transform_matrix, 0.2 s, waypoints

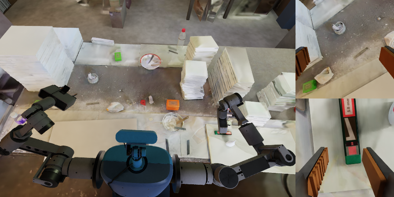R 315 -538 87, -6 -33 -94, -99 10 2, 34. L 370 403 371, 77 0 -64, -35 -84 -41, 68. Camera -103 -46 1084, 53 2 -85, 4 -100 1
right matrix: -0.088 -0.995 -0.056 0.315 -0.938 0.102 -0.331 -0.538 0.335 0.023 -0.942 0.087; gripper: 0.034
left matrix: 0.542 -0.345 0.766 0.370 -0.537 -0.843 0.000 0.403 0.646 -0.411 -0.643 0.371; gripper: 0.068

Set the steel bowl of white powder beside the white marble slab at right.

right matrix: -0.078 -0.995 -0.055 0.316 -0.939 0.092 -0.331 -0.536 0.335 0.026 -0.942 0.087; gripper: 0.032
left matrix: 0.542 -0.345 0.766 0.370 -0.537 -0.843 0.000 0.403 0.646 -0.412 -0.643 0.371
